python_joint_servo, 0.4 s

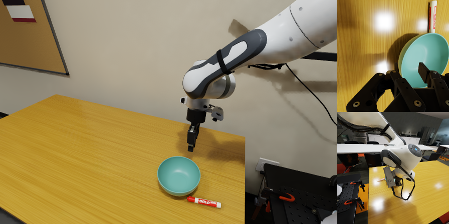R joints 8 19 -28 -120 33 124 -43, 531 -113 123, -2 34 -94, 0 94 34, 44. Camera 448 391 612, 29 -79 -53, -94 -34 0
arm.servo_j([0.135, 0.325, -0.484, -2.096, 0.580, 2.166, -0.745])
arm.gripper.move(0.044)

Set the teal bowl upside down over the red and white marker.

arm.servo_j([0.092, 0.397, -0.471, -2.003, 0.627, 2.118, -0.791])
arm.gripper.move(0.043)
